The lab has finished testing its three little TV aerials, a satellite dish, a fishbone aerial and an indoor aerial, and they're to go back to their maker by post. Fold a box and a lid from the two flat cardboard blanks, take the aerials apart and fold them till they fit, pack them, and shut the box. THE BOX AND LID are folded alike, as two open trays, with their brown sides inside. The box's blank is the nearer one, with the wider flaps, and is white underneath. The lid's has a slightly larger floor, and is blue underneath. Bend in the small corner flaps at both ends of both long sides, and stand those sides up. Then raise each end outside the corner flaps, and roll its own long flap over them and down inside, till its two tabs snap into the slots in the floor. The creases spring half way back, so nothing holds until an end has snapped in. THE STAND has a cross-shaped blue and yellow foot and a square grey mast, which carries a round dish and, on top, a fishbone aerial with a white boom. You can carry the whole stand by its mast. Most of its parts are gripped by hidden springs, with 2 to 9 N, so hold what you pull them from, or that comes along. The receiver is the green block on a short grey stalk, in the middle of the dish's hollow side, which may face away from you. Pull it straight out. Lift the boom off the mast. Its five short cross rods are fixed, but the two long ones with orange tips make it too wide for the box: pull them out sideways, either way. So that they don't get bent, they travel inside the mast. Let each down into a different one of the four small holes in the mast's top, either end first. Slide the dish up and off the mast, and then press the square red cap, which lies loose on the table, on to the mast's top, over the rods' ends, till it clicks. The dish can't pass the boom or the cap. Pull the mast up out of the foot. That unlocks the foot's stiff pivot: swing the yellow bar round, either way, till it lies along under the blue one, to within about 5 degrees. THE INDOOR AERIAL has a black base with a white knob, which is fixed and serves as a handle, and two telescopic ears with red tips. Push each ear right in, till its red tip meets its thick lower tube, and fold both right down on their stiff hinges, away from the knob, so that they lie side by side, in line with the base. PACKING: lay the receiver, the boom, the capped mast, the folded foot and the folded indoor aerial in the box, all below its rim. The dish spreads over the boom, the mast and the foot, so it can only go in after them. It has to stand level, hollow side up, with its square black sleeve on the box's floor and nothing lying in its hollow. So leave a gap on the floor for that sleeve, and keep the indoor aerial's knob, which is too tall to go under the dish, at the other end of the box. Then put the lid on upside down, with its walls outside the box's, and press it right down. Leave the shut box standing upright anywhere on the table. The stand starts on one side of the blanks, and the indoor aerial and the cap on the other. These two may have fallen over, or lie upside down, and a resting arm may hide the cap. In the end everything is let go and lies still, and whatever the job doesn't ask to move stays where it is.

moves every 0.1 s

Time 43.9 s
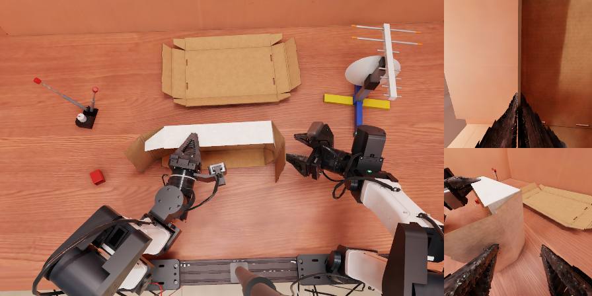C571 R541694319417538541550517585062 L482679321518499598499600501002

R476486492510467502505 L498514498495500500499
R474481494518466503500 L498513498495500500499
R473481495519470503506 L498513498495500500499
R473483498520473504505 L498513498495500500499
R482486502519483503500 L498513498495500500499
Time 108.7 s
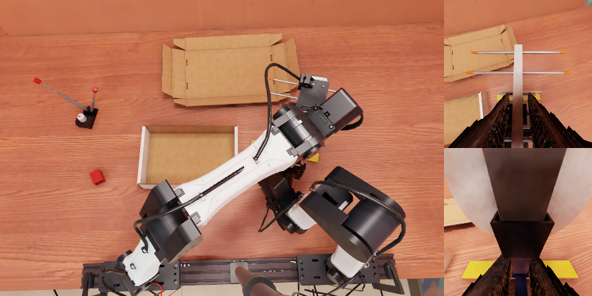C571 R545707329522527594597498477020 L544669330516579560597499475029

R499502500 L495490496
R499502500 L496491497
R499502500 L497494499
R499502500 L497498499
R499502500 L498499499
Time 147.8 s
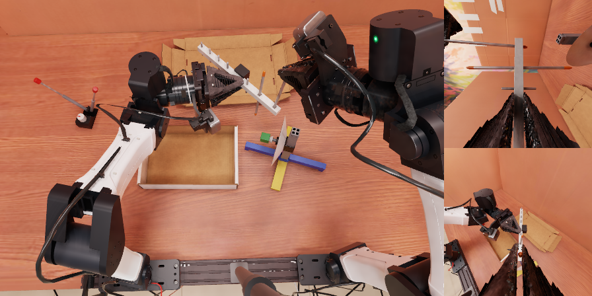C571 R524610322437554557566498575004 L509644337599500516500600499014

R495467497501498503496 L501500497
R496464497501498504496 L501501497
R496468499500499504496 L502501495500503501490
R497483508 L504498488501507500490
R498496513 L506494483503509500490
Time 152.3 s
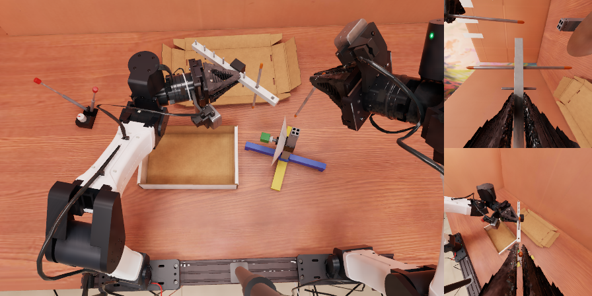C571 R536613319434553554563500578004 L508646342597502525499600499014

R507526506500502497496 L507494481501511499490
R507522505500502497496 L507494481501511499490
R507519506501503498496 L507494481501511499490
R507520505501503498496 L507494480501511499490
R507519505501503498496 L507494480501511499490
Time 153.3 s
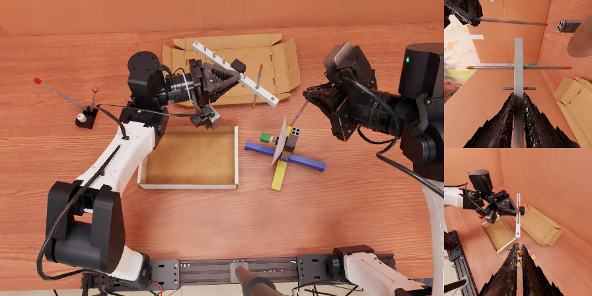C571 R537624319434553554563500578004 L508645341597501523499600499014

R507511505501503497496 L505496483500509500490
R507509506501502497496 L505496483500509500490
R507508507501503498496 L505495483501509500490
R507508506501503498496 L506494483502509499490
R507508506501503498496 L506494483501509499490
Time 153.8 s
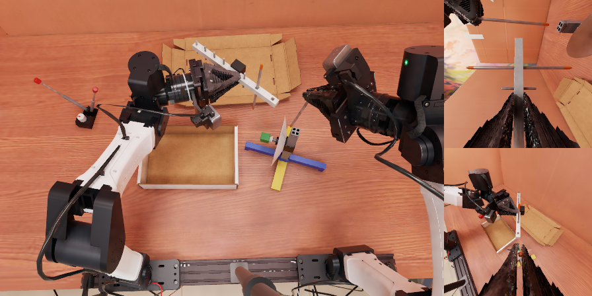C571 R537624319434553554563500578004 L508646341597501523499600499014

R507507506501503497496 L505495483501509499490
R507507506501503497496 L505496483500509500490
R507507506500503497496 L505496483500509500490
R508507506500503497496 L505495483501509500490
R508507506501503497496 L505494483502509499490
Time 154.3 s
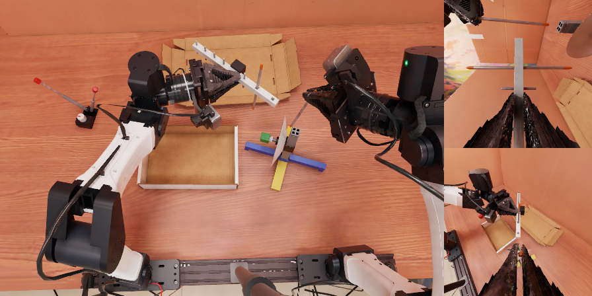C571 R537624319434553554563499578004 L508646341597502523499600498014

R507507506501503497496 L505494483501509499490
R507507506500503498496 L505495483501509500490
R507507506500503498496 L505496483500509500490
R507507506501502497496 L506495483501509500490
R507507506501503497496 L506494483502509499490
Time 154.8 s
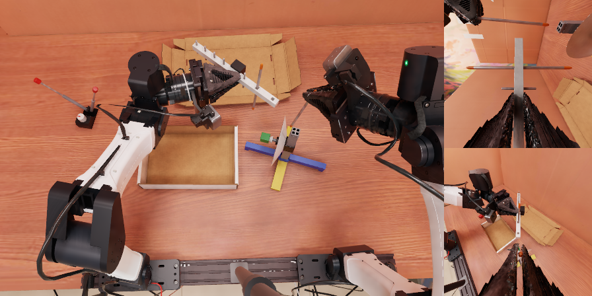C571 R537624319434553554563499578004 L508646341597502523499600498014

R507507506500503497496 L505494483502509499490
R507507506500503498496 L505494483501509499490
R507507506501503497496 L505496483501509500490
R507507506501502497496 L505496483501509500490
R507507506501503497496 L505496483501509500490
R507507506500503498496 L505495483501509500490
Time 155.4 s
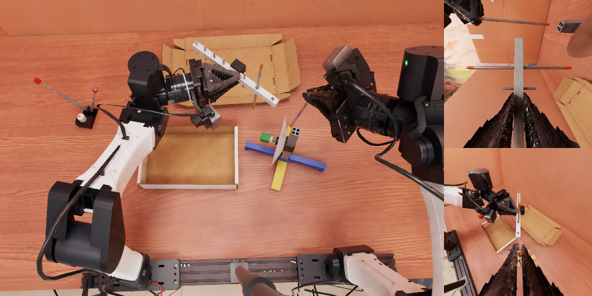C571 R537624319434553554563499578004 L508646341597501523499600498014

R507507506500503498496 L506495483501509500490
R507507506501502497496 L506494483501509499490
R507507506501503497496 L505494483502509499490
R507507506501503498496 L505494483502509499490
R507507506500503498496 L505496483501509500490
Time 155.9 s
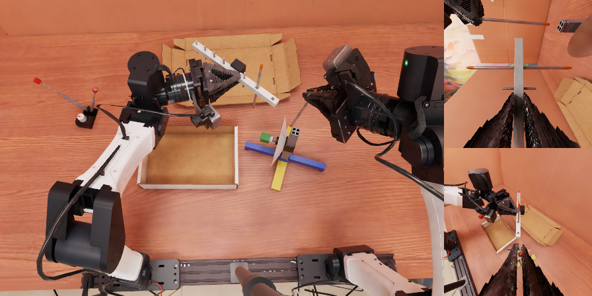C571 R537624319434553554563499578004 L508645341597501523499600499014

R507507506500503497496 L505496483500509500490
R507507506500503497496 L505496483500509500490
R507507506501503497496 L505495483501509500490
R507507506501503497496 L506495483501509499490
R508507506500503497496 L506494483502509499490
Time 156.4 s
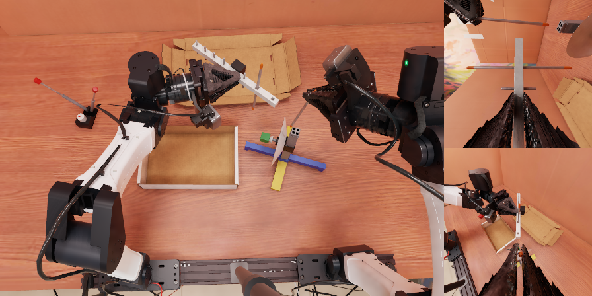C571 R537624319434553554563499578004 L508645341597501523499600499014

R508507506500503497496 L505494483501509500490
R507507506501503497496 L505496483500509500490
R507507506500503497496 L505495483501509500490
R507507506500503497496 L505493483502509499490
R508507506501503497496 L505493483502509499490
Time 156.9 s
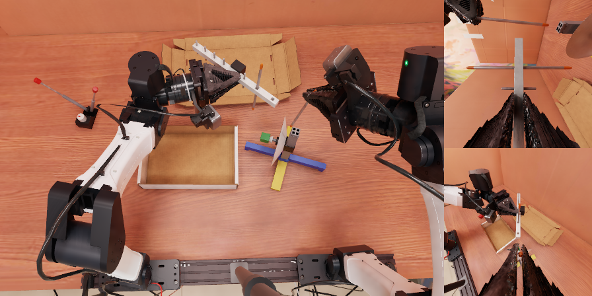C571 R537624319434553554563499578004 L508646341597502523499600498014

R506511506499502497496 L505494483502509499490
R505514505498501496496 L506495483502509500490
R504517505497501495496 L506495483501509500490
R504519506496500495496 L505495483501509500490
R504520507496500494496 L505494483502509499490
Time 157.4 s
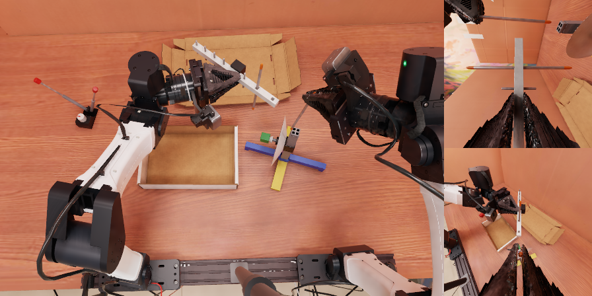C571 R537626319434555552562501578004 L508646341597502523499600498014

R503521507496500494496 L505494483502509499490
R503518507497500494496 L505494483501509499490
R504515507498501495496 L505496483501509500490
R505514507499501495496 L505496483501509500490
R505512507500502496496 L506496483501509500490
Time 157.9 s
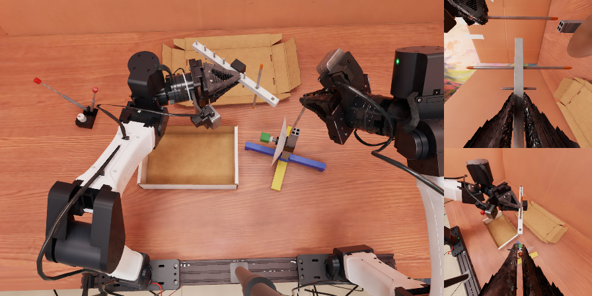C571 R536628319434557549561502579004 L508645341597501523499600499014

R505512507499502496496 L506495483501509500490
R505512507499502496496 L505495483501509500490
R505512507499502496496 L505494483501509499490
R505512507499502496496 L505494483502509499490
R505512507499502496496 L505494483502509499490
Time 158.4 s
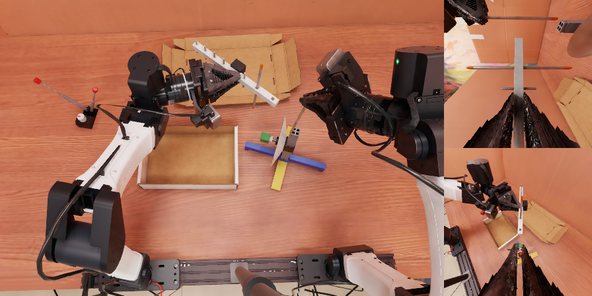C571 R536628319434557549561502579004 L508645341597501523499600499014

R505512507499502496496 L505495483501509500490
R505511506499502496496 L505496483500509500490
R504508505500501497496 L505496483501509500490
R502504503 L506495483501509499490
R501502502 L506495483501509499490
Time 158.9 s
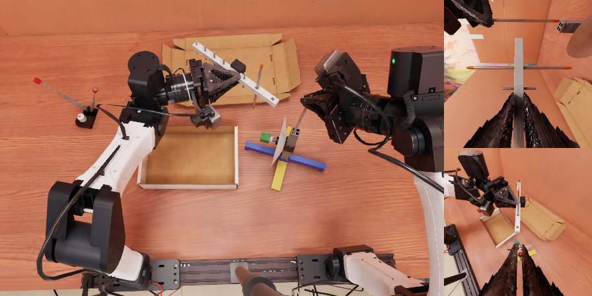C571 R537631320437560549562501578004 L508645341597501523499600499014

R501501502 L505495483501509500490
R501501502 L505496483500509500490
R501501502 L505496483501509500490
R501501502 L505494483502509499490
R501501502 L505494483502509499490
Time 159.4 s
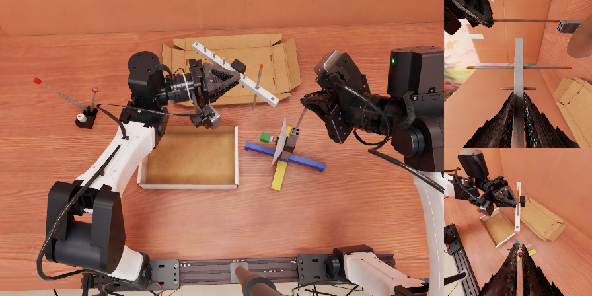C571 R537631320437560550562500579004 L508645341597501523499600499014

R501501502 L505495483501509500490
L505496483500509500490
L506495483501509500490
L506494483502509499490
L505494483502509499490
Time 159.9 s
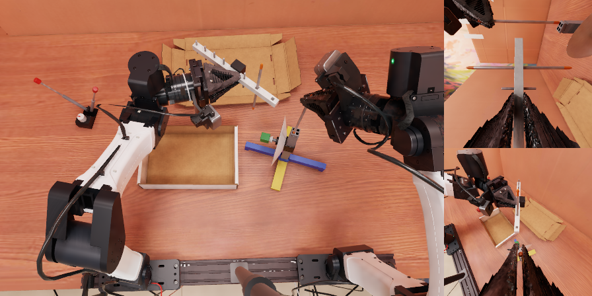C571 R537631320437560550562500579004 L508645341597501523499600498014

L505495483501509500490
L505496483501509500490
L505495483501509500490
L505494483502509499490
L505494483502509499490
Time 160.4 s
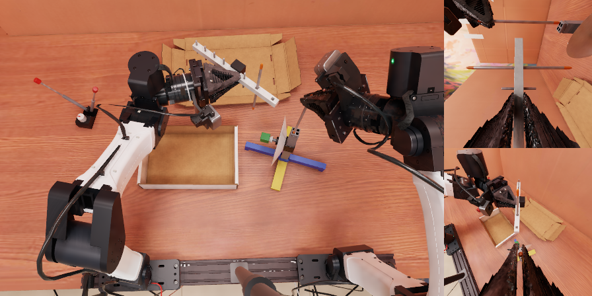C571 R537631320437560550562500579004 L508645341597501523499600498014

L505495483502509500490
L506496483501509500490
L506495483501509500490
L505495483501509499490
L505495483501509499490
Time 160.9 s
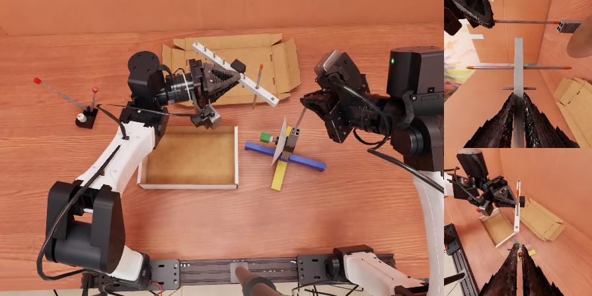C571 R537631320437560550562500579004 L508645341597501523499600499014

R500501502 L505495483501509500490
R500502504 L505496483500509500490
R500502504 L505495483501509500490
R500502502 L505494483502509499490
L505494483502509499490
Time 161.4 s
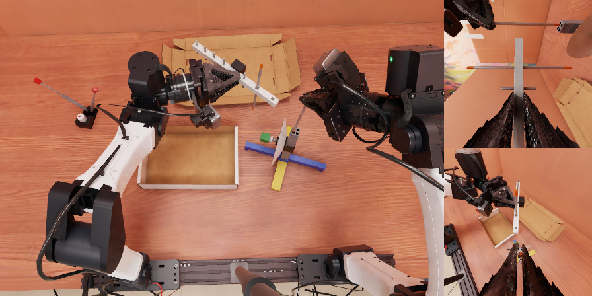C571 R537632321437560550562500579004 L508645341597501523499600499014

L506495483501509500490
L506496483500509500490
L505495483501509500490
L505494483502509499490
L505494483502509499490
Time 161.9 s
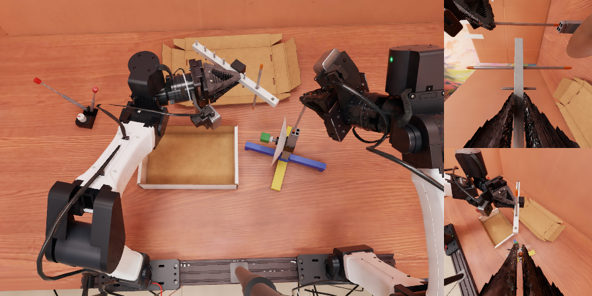C571 R537632321437560550562500579004 L508646341597501523499600498014

L505494483502509500490
L505496483501509500490
L505495483501509500490
L506494483502509499490
L506494483502509499490
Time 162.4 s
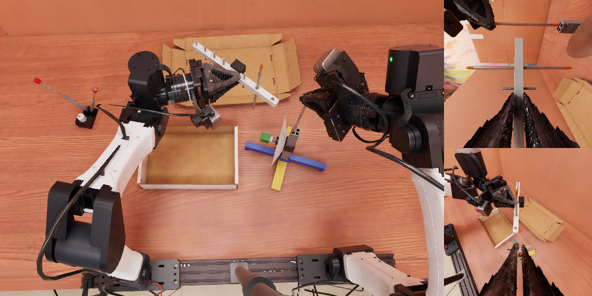C571 R537632321437560550562500579004 L508645341597501523499600499014

L505495483501509500490
L505496483500509500490
L505495483501509500490
L505494483502509499490
L505494483502509499490
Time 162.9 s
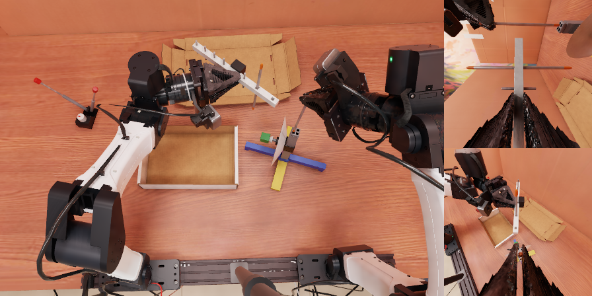C571 R537632321437560550562500579004 L508646341597501523499600498014

L505494483502509499490
L505496483501509500490
L505496483500509500490
L506496483501509500490
L506495483501509500490
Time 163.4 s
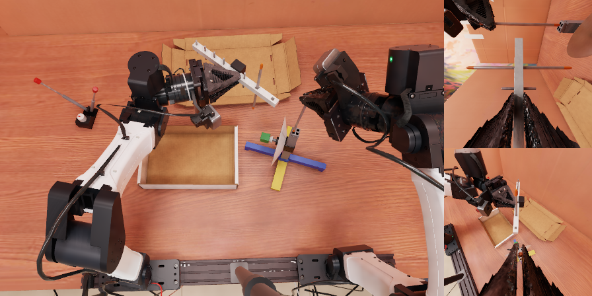C571 R537632321437560550562500579004 L508646341597501523499600498014

L505495483501509500490
L505494483501509499490
L505494483502509499490
L505494483502509499490
L505495483501509500490
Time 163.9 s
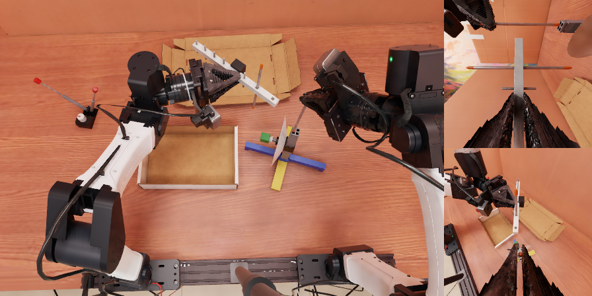C571 R537632321437560550562500579004 L508645341597501523499600499014

L505496483501509500490
L506496483501509500490
L505495483501509500490
L505495483501509499490
L505494483502509499490
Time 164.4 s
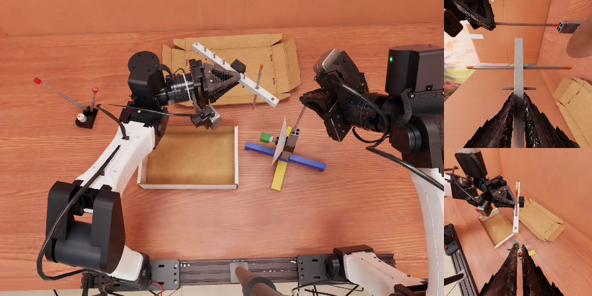C571 R537632321437560550562500579004 L508646341597502523499600498014

L505494483502509500490
L505496483500509500490
L506496483501509500490
L506494483502509499490
L505494483502509499490
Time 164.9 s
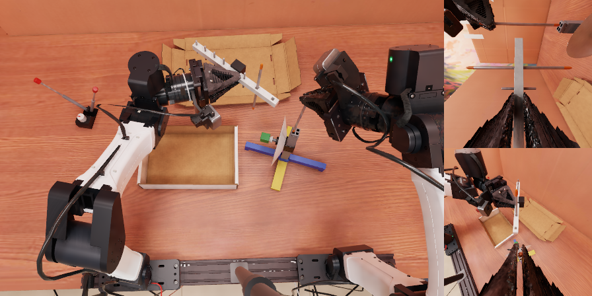C571 R537632321437560550562500579004 L508645341597501523499600499014

L505495483501509500490
L505496483500509500490
L505495483501509500490
R500503500 L505494483502509499490
R501506500 L505494483502509499490
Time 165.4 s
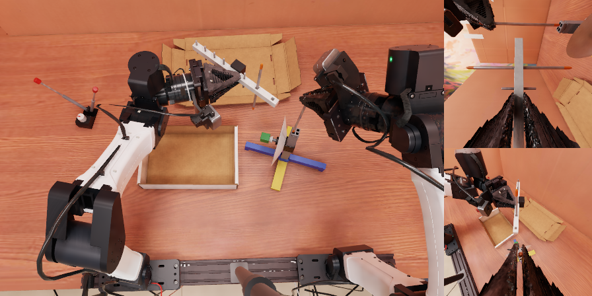C571 R537632321437560549562500579004 L508646341597501523499600498014

R501506500 L506494483502509499490
R501505499 L506496483501509500490
R501505499 L505496483500509500490
R501504499 L505496483501509500490
R501500498 L505495483501509500490
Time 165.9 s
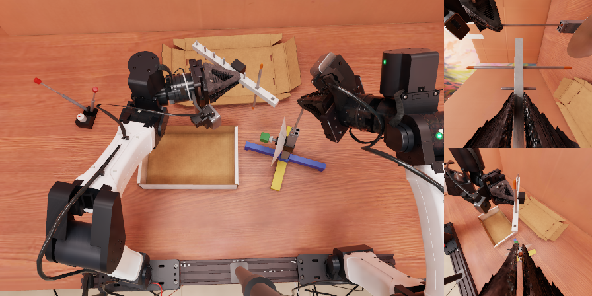C571 R537636322437561548561501579004 L508646341597502523499600498014

R501497497 L505495483501509500490
R501496497 L505494483501509499490
R501496497 L506494483502509499490
R501496498 L506494483502509499490
R501496498 L505495483501509500490
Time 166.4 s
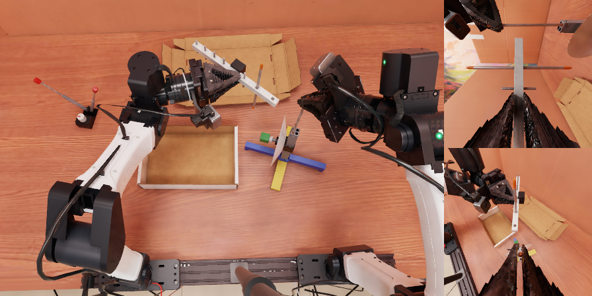C571 R537636322437561548561501579004 L508645341597501523499600499014

R501496497 L505496483501509500490
R501496497 L505495483501509500490
R501496498 L505495483501509499490
R501496498 L505494483501509499490
R501496497 L505495483501509500490
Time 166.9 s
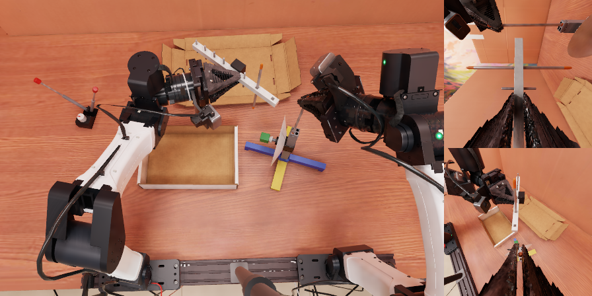C571 R537636322437561548561501579004 L508645341597501523499600499014

R501496498 L505496483501509500490
R501496498 L505495483501509500490
R501496497 L505494483502509499490
R501496498 L506494483502509499490
R501496498 L506495483501509500490
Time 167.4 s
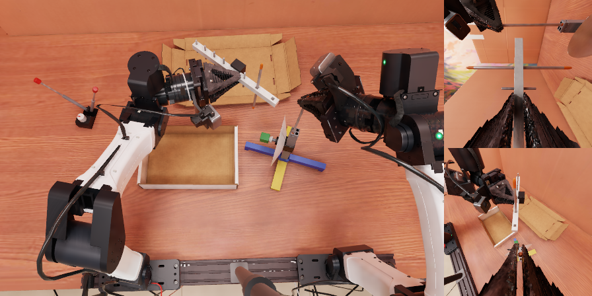C571 R537636322437561548561501579004 L508645341597501523499600499014

R501496497 L505496483500509500490
R501496497 L505495483501509500490
R501496498 L505494483502509499490
R501496498 L505494483502509499490
R501496498 L505494483502509499490
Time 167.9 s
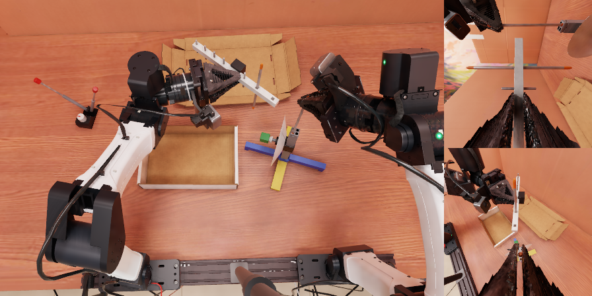C571 R537636322437561548561501579004 L508645341597501523499600499014

R501496497 L505496483501509500490
R501496497 L505496483500509500490
R501496498 L506496483500509500490
R501497498 L506495483501509500490
R501497498 L505495483501509500490
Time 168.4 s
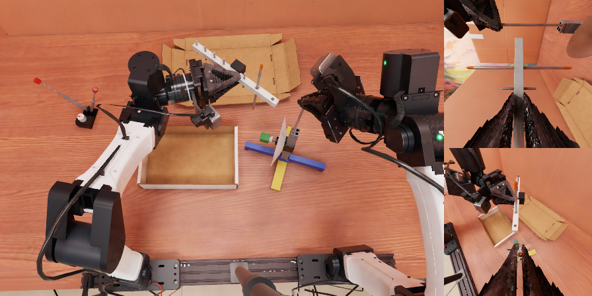C571 R537635322437560549561500579004 L508646341597502523499600498014

R501497498 L505494483502509499490
R501497498 L505493483502509499490
R501497498 L505494483502509499490
R501497498 L505495483501509500490
R501498499 L505496483501509500490
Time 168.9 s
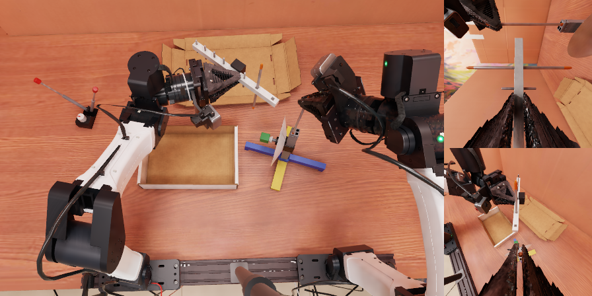C571 R537635321437560549561500579004 L508645341597501523499600499014

L506496483501509500490
L506495483501509499490
L505495483501509499490
L505495483501509500490
L505496483500509500490
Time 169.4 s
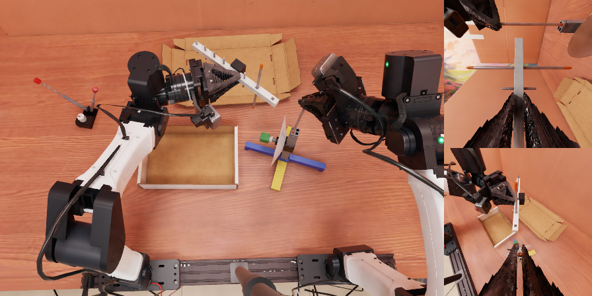C571 R537635321437560549561500579004 L508645341597501523499600498014

L505496483501509500490
L505494483502509499490
L506494483502509499490
L506495483501509500490
R500505500500500500509 L505496483500509500490
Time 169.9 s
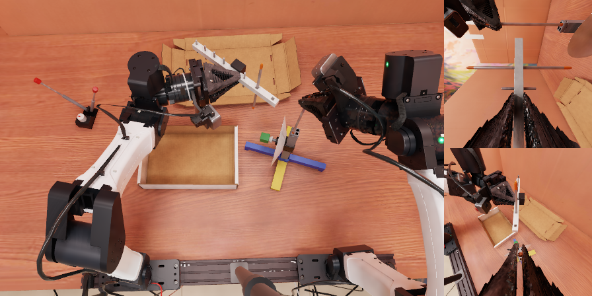C571 R537635321437560550561500579004 L508646341597501523499600498014

R500510500 L505495483501509500490
R501513499 L505494483502509499490
R501513499 L505494483502509499490
R501513499 L505495483501509500490
R500513499 L505496483500509500490
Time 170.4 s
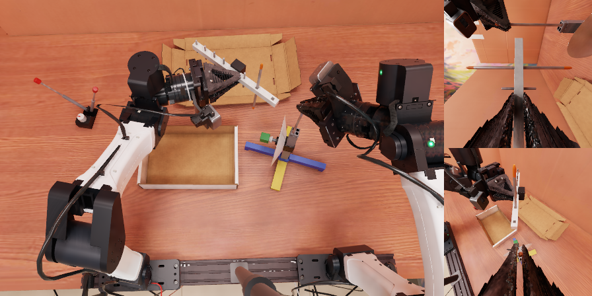C571 R537641321437559550562500579004 L508646341597502523499600498014

R500518498 L505495483501509500490
R500523498 L506494483502509499490
R500527497 L506494483502509499490
R500528497 L505494483502509500490
R500528497 L505496483501509500490
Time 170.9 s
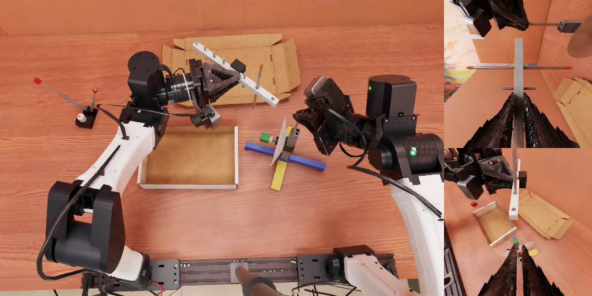C571 R538651321437559550562499579004 L508646341597502523499600498014

R500528497499499500500 L505495483501509500490
R500518497 L505494483502509499490
R500516497 L505494483502509499490
R500515498 L505495483501509500490
R500518498 L506496483500509500490
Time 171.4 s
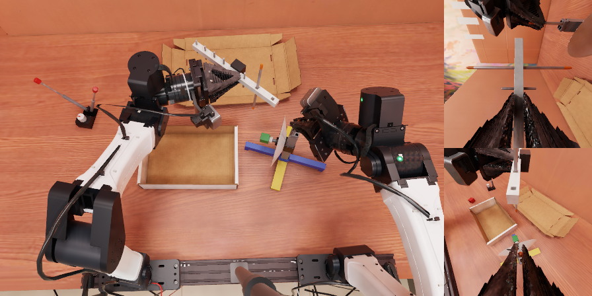C571 R538659320436559550561499579004 L508646341597502523499600498014

R500513498 L506495483501509500490
R500510497 L505494483502509499490
R500509498 L505494483502509499490
R500510498 L505494483502509499490
R500511498 L505495483501509500490
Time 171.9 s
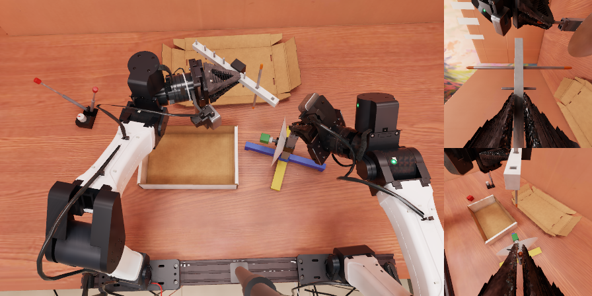C571 R538663320436559550561499579004 L508645341597501523499600499014

R500510498 L505496483500509500490
R500510498499499500500 L505496483501509500490
R500508498 L506494483501509499490
R499505498 L505494483501509499490
R499503498 L505495483501509500490
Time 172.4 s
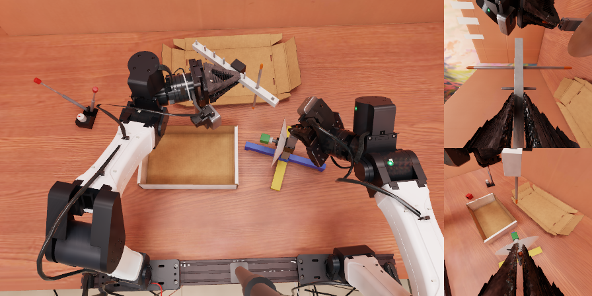C571 R538666320436559549560499580004 L508645341597501523499600499014

R499502499 L505496483501509500490
R499502499 L505495483501509500490
R499502499 L506494483502509499490
R499502499 L506494483502509499490
R499502499 L505495483502509500490
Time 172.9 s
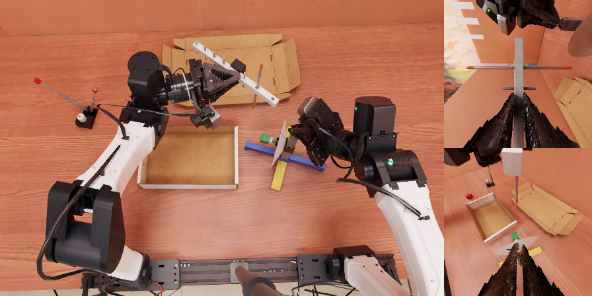C571 R538666320436559549560499580004 L508645341597501523499600499014

R499502499 L505496483501509500490
R499502499 L505496483501509500490
R499502499 L505494483501509499490
R499502499 L505494483501509499490
L505495483501509500490
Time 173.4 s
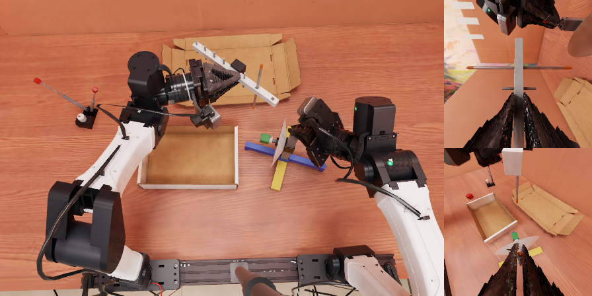C571 R538666320436559549560499580004 L508645341597501523499600499014

L505496483501509500490
L505495483501509500490
L506494483502509499490
L506494483502509499490
L505494483502509500490
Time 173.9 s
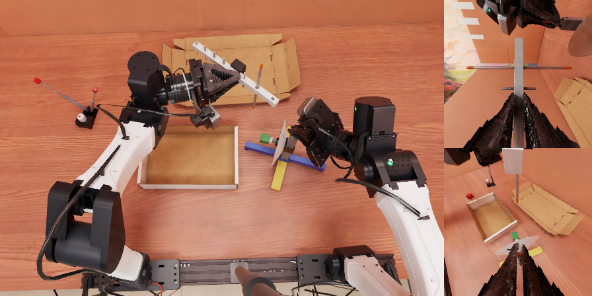C571 R538666320436559549560499580004 L508645341597501523499600499014

L505496483501509500490
L505495483501509500490
L505494483502509499490
L505494483502509499490
L505495483501509500490
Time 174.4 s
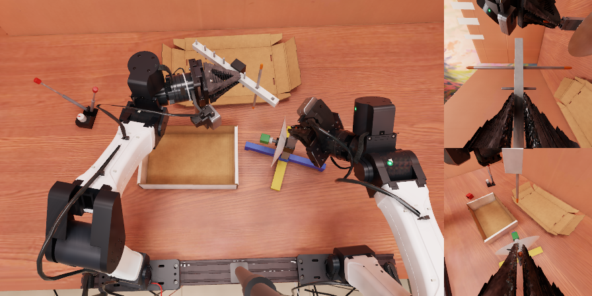C571 R538666320436559549560499580004 L508645341597501523499600499014

L506496483500509500490
L506495483501509500490
L505494483502509499490
L505494483502509499490
L505494483502509500490
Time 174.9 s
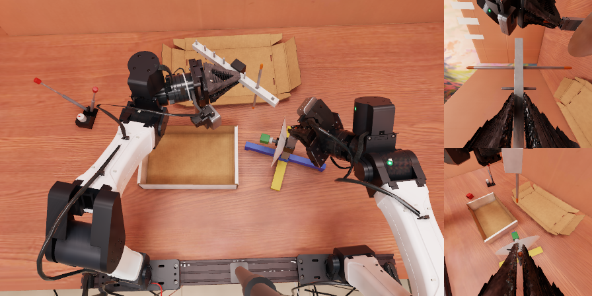C571 R538666320436559549560499580004 L508645341597501523499600499014

L505496483501509500490
L505495483501509500490
L505494483502509499490
L505494483502509499490
L505495483501509500490
